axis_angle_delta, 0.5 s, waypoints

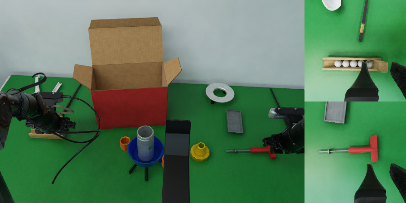R 310 -342 70, 34 2 -94, 6 -100 0, 35. L 372 340 45, 42 0 -91, -1 -100 0, 46. Camera -196 11 752, 71 3 -70, 5 -100 0

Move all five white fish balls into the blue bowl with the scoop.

right position: 0.3 -0.1 0.7; rotation: -0.55 -0.75 0.37 0.9; gripper: 3.6
left position: 0.5 -0.3 -0.3; rotation: -0.03 -0.99 -0.12 0.9; gripper: 0.0
